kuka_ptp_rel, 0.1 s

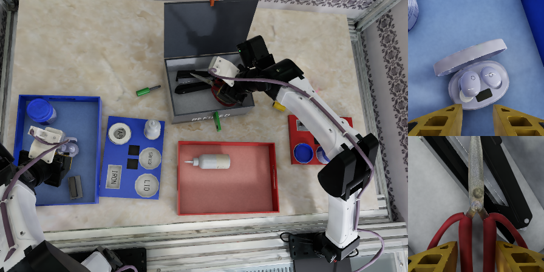R joints 27 136 119 -52 -11 -36, 470 -27 60, 22 32 -92, 90 -43 6, 30. L joints 41 90 48 -35 28 52, 276 423 44, 43 -24 -87, -32 -94 10, 23. Camera 153 202 860, 20 -19 -96, -5 -98 19

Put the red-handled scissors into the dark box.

R: PTP_REL {A1 0.01, A2 0.00, A3 0.07, A4 -0.03, A5 0.00, A6 0.01}
R: GRIP(0.0)
L: PTP_REL {A1 -0.03, A2 0.02, A3 -0.05, A4 -0.03, A5 -0.03, A6 0.02}
L: GRIP(21.7)
